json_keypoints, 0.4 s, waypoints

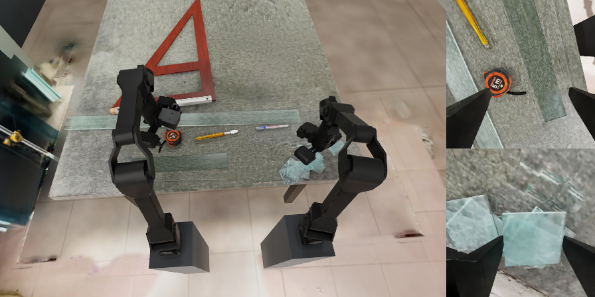R 276 -295 36, -6 4 -100, 56 -83 -7, 61. L 334 232 160, -5 -12 -99, -94 33 1, 86. Camera -116 44 848, 48 -1 -88, -6 -100 -2
{"right": {"points": [283.1, -300.7, 155.2, 253.1, -262.1, 38.4, 298.3, -328.7, 32.6]}, "left": {"points": [340.4, 247.1, 278.9, 284.5, 250.0, 160.3, 384.4, 214.9, 159.6]}}

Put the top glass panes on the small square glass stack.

{"right": {"points": [305.9, -360.6, 165.5, 287.4, -326.5, 46.7, 317.7, -389.5, 44.5]}, "left": {"points": [340.2, 247.1, 278.9, 284.3, 250.0, 160.3, 384.4, 214.9, 159.7]}}
